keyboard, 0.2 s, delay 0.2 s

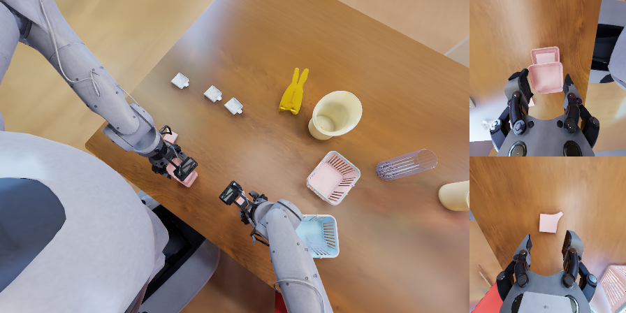R 53 801 37, -25 94 22, 64 -1 77, 65. L -190 758 159, 26 94 -22, -63 0 -77, 62. Camera 847, 1 97 25, 100 -1 0

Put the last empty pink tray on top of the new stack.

R> a3 f12 w4 L> d3 f6 s3 x14
